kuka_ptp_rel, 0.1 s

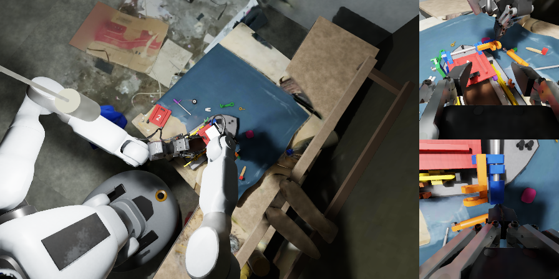R joints 35 89 -110 64 70 -35 -22, 617 -8 77, 29 1 -96, 96 -3 29, 3. L joints 17 -39 60 -113 -62 1 -42, 503 66 121, 81 -37 -46, -43 -90 -2, 62. Camera 463 -40 1087, 8 11 -99, 81 -59 0

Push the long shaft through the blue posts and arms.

R: PTP_REL {A1 -0.08, A2 0.18, A3 0.08, A4 -0.13, A5 0.09, A6 -0.19, A7 0.03}
R: GRIP(1.6)
L: GRIP(60.9)
